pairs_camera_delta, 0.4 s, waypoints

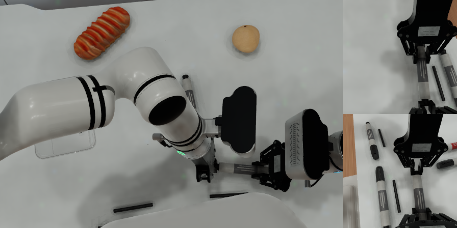R 165 107 736, -50 27 82, 10 -92 37, 19. L 77 98 739, 29 38 88, -10 92 -37, 12. Camera 774, 0 -37 -93

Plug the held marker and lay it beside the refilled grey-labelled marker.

R: position x=+1 y=+1 z=+1 rotation rx=-0.1 ry=+0.1 rz=+0.0 grip=-19 | L: position x=+0 y=-1 z=-1 rotation rx=+0.3 ry=+0.5 rz=+0.0 grip=+15
